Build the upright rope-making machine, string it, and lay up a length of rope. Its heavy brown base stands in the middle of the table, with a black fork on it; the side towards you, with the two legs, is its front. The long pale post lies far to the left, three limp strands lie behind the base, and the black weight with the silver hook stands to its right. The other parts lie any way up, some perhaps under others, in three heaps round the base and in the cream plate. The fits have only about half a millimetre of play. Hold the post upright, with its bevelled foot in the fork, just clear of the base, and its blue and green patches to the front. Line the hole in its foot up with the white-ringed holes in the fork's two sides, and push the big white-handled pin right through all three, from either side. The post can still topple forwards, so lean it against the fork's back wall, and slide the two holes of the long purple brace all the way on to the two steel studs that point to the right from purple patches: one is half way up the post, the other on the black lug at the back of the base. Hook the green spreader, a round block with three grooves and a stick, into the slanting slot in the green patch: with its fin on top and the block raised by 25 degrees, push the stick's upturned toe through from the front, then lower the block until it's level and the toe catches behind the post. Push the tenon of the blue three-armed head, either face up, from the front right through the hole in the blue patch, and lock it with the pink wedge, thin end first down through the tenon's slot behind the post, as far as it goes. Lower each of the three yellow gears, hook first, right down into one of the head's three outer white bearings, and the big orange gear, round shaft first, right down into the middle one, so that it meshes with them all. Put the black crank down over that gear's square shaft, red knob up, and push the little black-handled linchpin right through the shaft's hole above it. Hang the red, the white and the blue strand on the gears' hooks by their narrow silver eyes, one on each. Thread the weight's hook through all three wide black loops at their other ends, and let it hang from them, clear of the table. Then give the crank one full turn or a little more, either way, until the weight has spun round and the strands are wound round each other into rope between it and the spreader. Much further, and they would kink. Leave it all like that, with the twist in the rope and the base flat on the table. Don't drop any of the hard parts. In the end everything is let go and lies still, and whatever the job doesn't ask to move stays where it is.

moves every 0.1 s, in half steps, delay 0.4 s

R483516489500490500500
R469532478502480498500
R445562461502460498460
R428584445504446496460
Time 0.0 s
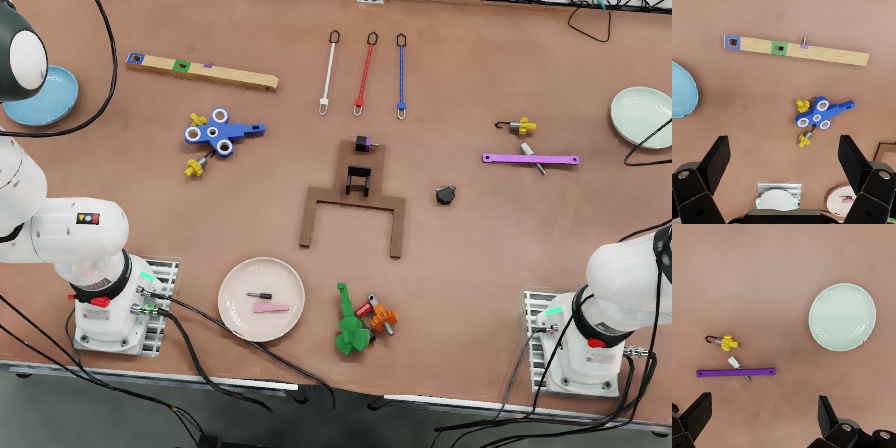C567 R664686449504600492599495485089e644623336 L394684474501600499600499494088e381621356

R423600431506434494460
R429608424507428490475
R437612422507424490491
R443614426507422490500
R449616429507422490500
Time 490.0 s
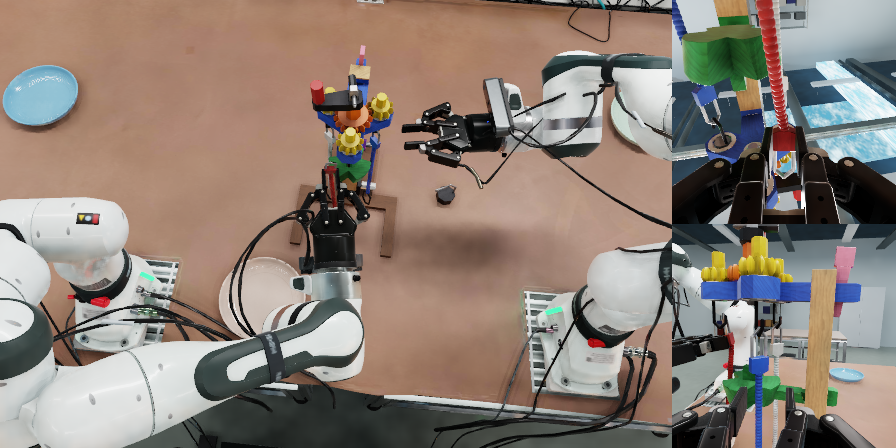C567 R534705381400500493493501600036e631618308 L498700360494479598400496493021e401656263

hold
hold
hold
hold
hold
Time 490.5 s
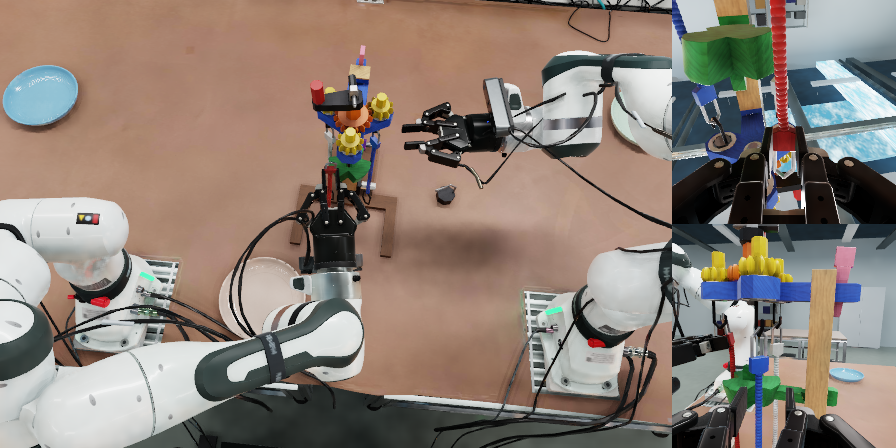C567 R534705381400500493493501600036e631618308 L498700360494479598400496493021e401656262

hold
hold
hold
hold
hold
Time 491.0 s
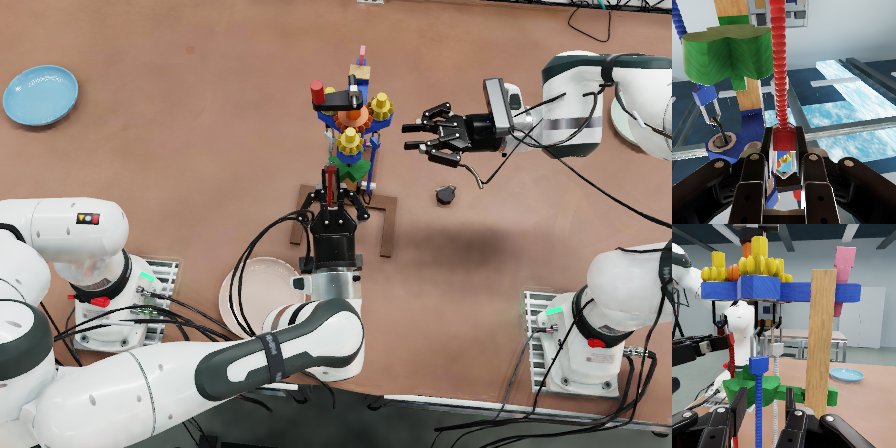C567 R534705381400500493493501600036e631618308 L498700360494479598400496493021e401656262

hold
hold
hold
hold
hold
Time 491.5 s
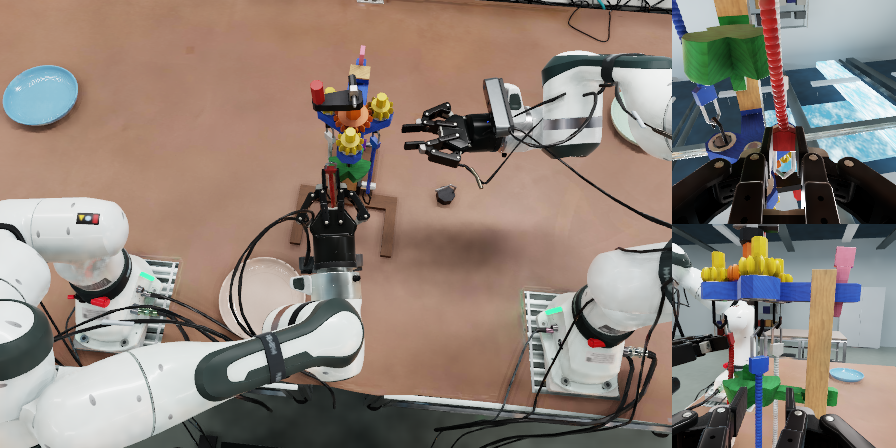C567 R534705381400500493493501600036e631618308 L498700360494479598400496493021e401656262

hold
hold
hold
hold
hold
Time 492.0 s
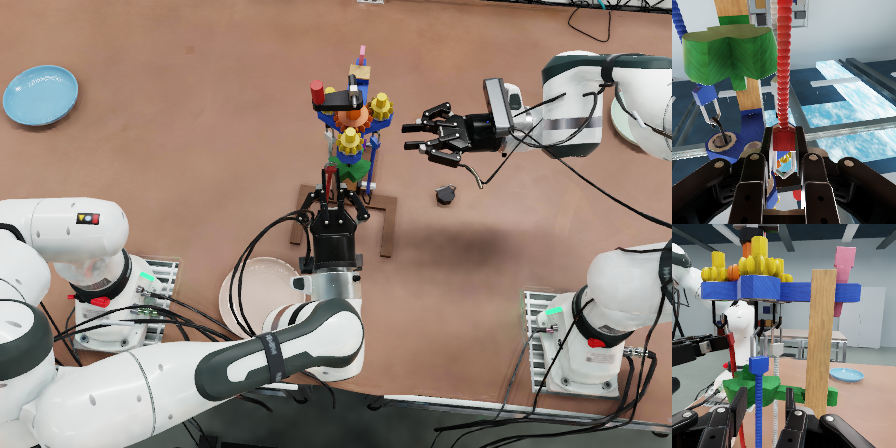C567 R534705381400500493493501600036e631618308 L498700360494479598400496493021e401656262

hold
hold
hold
hold
hold
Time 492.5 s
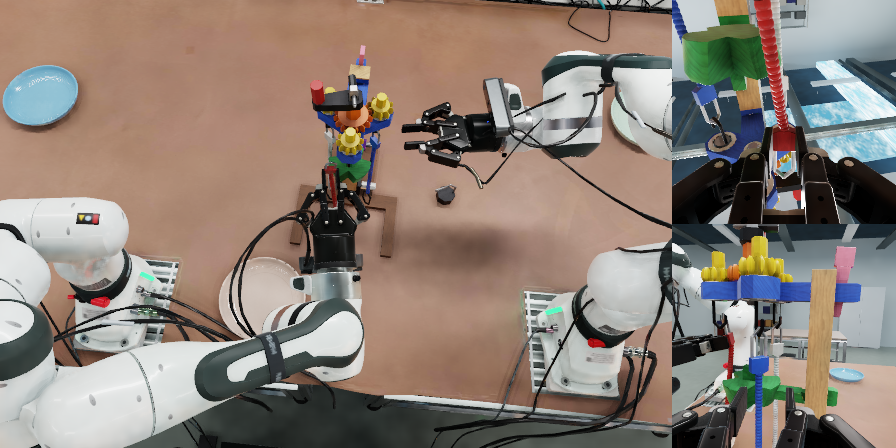C567 R534705381400500493493501600036e631618308 L498700360494479598400496493021e401656262

hold
hold
hold
hold
hold
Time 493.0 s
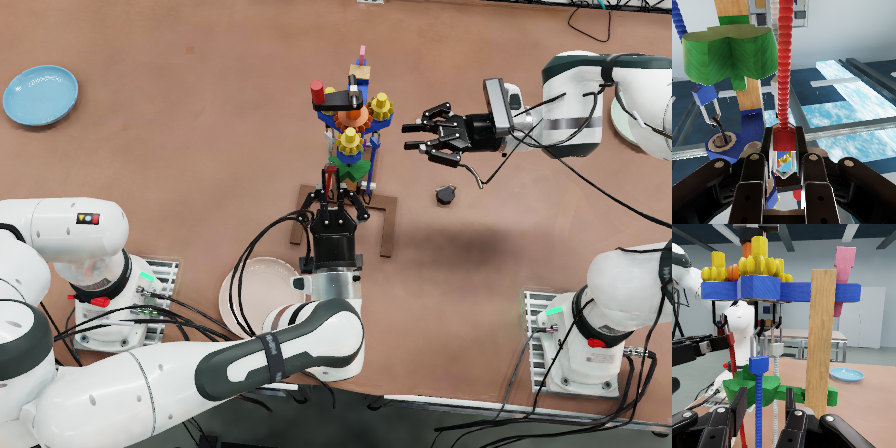C567 R534705381400500493493501600036e631618308 L498700360494479598400496493021e401656263

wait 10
L499500512
L502500524
L502500536
L505500546
L511500545
L517496541
L516494529
L523490517
L529486510506504502490
L532484506506504502490
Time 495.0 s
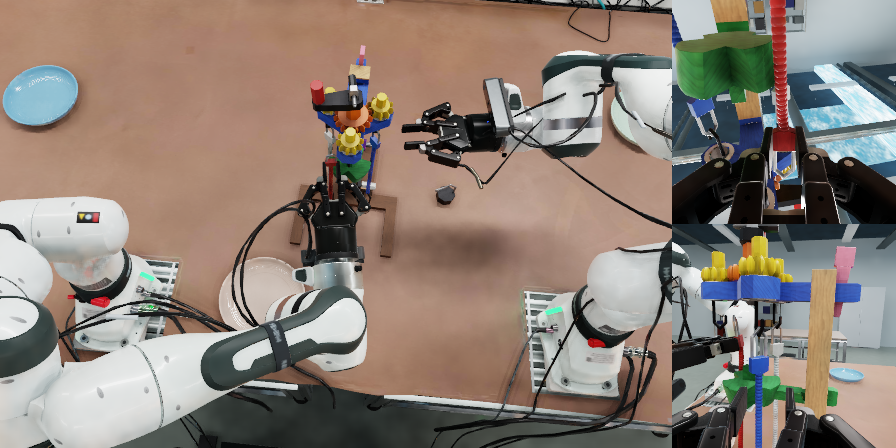C567 R534705381400500493493501600036e631618308 L498701365493481598400497492021e403656263

L534484506506504502490
L536484506508502503490
L536486506508502503490
L530488504508502505490
L524486502508502505490
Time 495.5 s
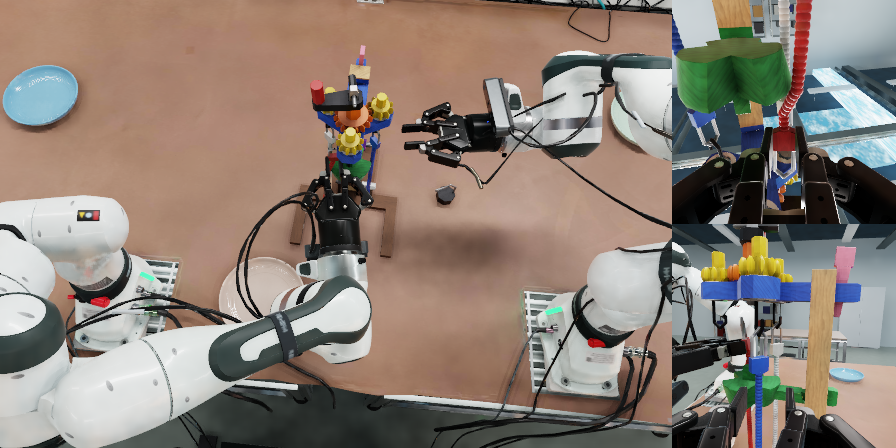C567 R534705381400500493493501600036e631618308 L500701368492483598400498492021e406656264

L520486503508502505490
L518486501510502505490
L516486501510502505490
L516486501510502507490
L514488501508502505490
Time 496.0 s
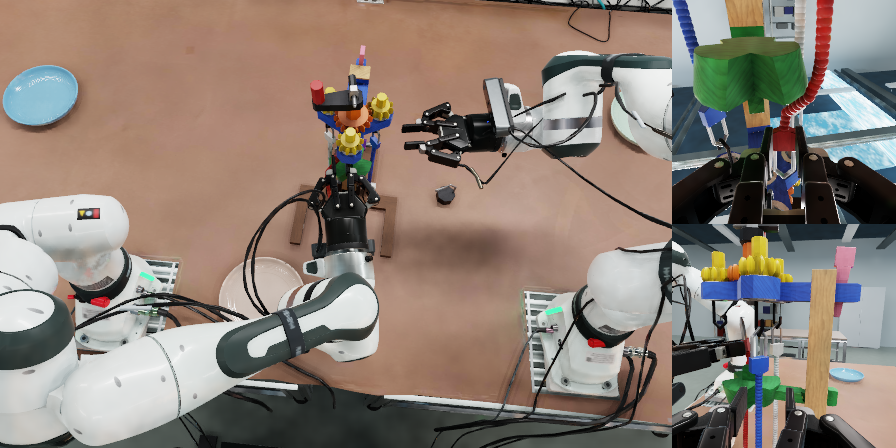C567 R534705381400500493493501600036e631618308 L502701368492484598400499491021e408656265

L510490501506502506490
L506494500
L502496500
hold
hold
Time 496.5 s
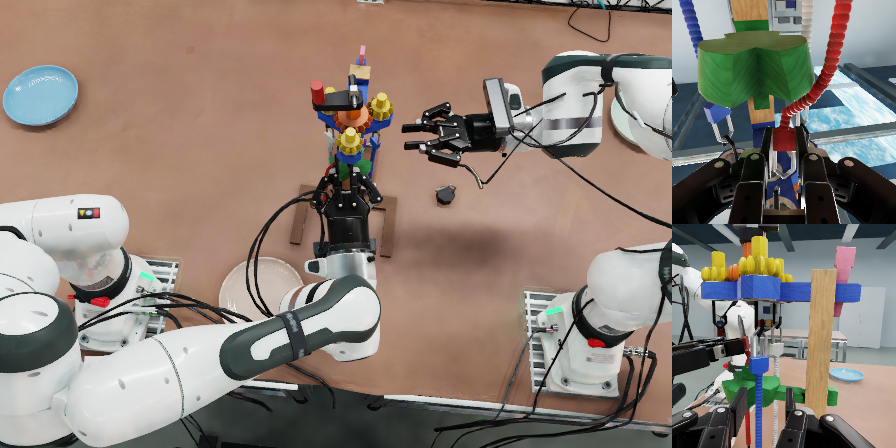C567 R534705381400500493493501600036e631618308 L504700368493481598400498492021e408657265

hold
hold
hold
hold
hold
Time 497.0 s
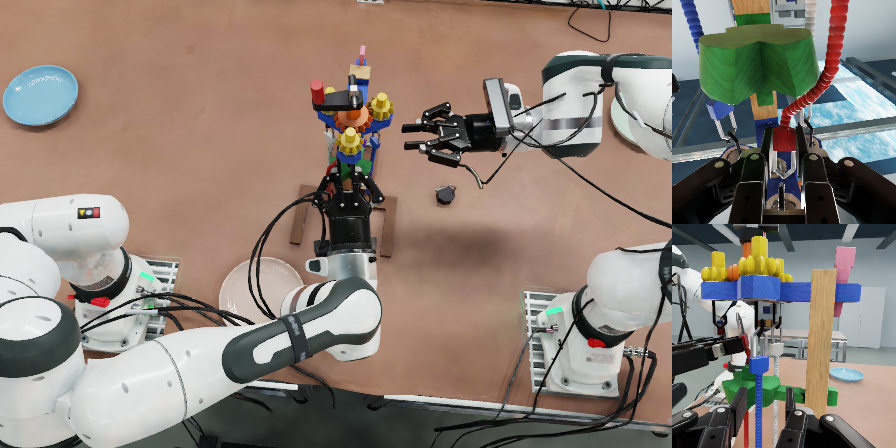C567 R534705381400500493493501600036e631618308 L505700368494478597400496493021e409659264

hold
hold
hold
hold
hold
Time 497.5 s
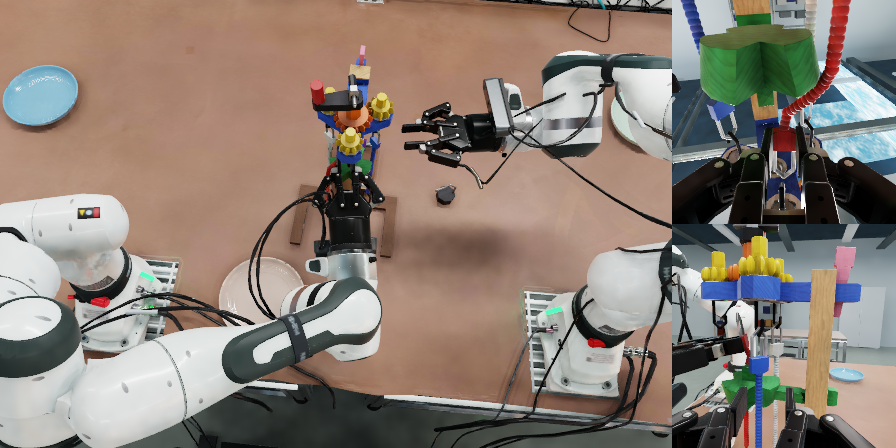C567 R534705381400500493493501600036e631618308 L505700368494479597400496493021e409659264

hold
hold
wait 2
L496502500
L496502500
L496502502
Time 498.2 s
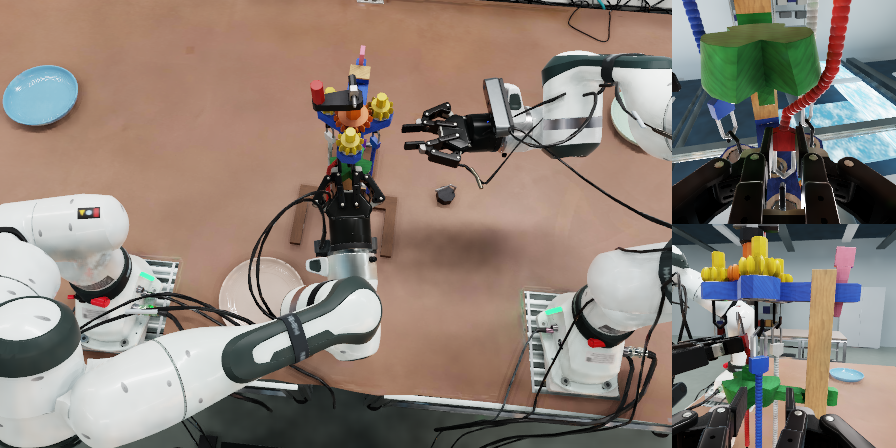C567 R534705381400500493493501600036e631618308 L505699368494479598400496493021e409658264

L496502502
hold
hold
hold
hold
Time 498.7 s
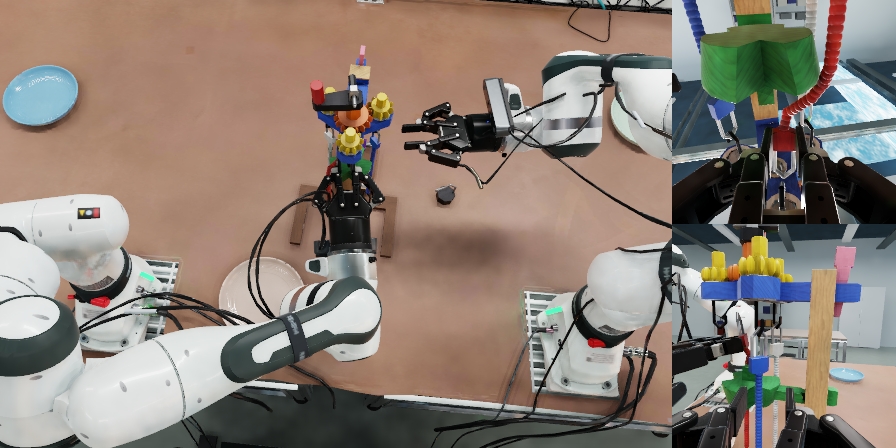C567 R534705381400500493493501600036e631618308 L505700368494480598400496493021e409658264

hold
hold
hold
hold
hold
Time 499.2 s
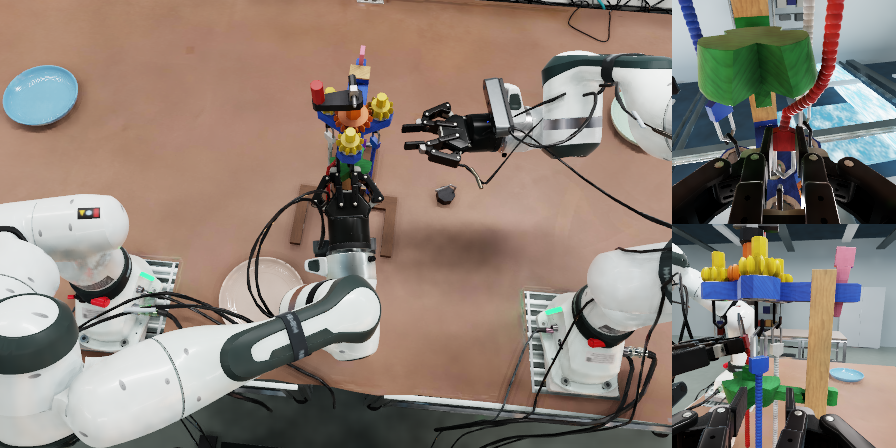C567 R534705381400500493493501600036e631618308 L504700369494480598400496493021e409658264

hold
L502496494
L503492490
L503492490
L503490486
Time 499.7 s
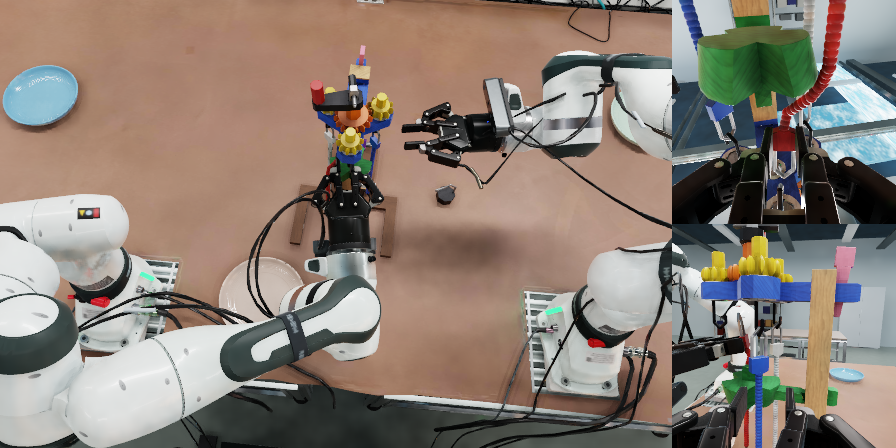C567 R534705381400500493493501600036e631618308 L504700368494480598400496493021e408658264

L503488484502498498490
L503490486
L503490482
L503492480
L503494478
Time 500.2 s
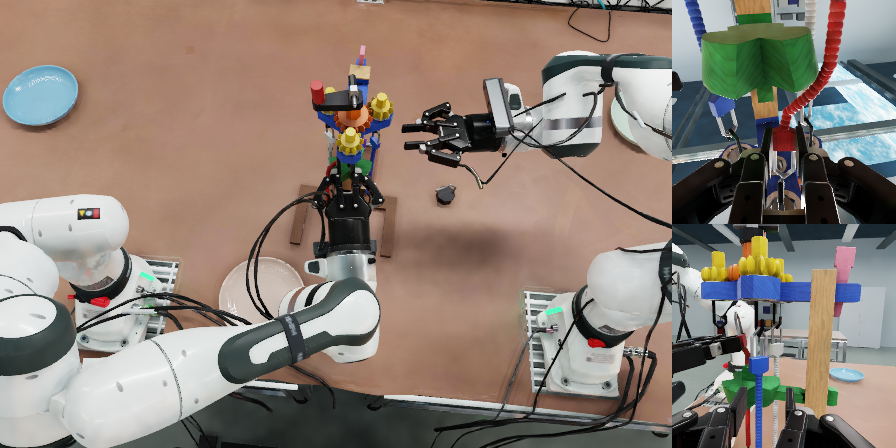C567 R534705381400500493493501600036e631618308 L505699367495480598400496494021e408657264

L502496474
L502498474
L502500472
L501502478
L499504484
